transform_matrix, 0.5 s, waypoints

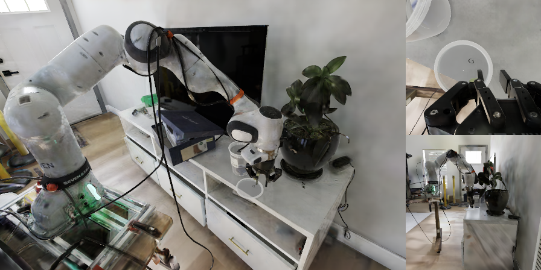R 416 -513 552, 12 3 -99, 13 -99 -1, 32. Camera -203 -629 1168, 73 45 -52, 48 -88 -9
matrix: 0.984 0.131 0.122 0.416 0.129 -0.991 0.028 -0.513 0.125 -0.012 -0.992 0.552; gripper: 0.032

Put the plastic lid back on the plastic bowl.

matrix: 0.983 0.132 0.124 0.415 0.131 -0.991 0.017 -0.518 0.126 0.000 -0.992 0.519
